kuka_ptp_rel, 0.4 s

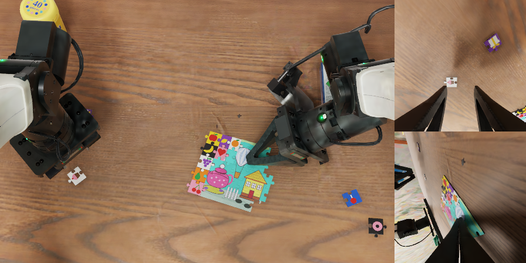R joints 14 129 73 -33 -55 3, 330 -21 12, -20 80 -57, 11 -56 -82, 0. L joints -1 100 59 -44 0 -46, 311 240 48, 8 -1 -100, 70 -71 6, 39. Camera 5 1 850, 39 7 -92, 6 -100 -5

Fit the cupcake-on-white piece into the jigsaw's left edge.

R: PTP_REL {A1 -0.07, A2 0.13, A3 0.09, A4 -0.11, A5 -0.23, A6 -0.11}
L: PTP_REL {A1 0.16, A2 -0.13, A3 -0.16, A4 0.14, A5 0.18, A6 0.02}
L: GRIP(39.0)
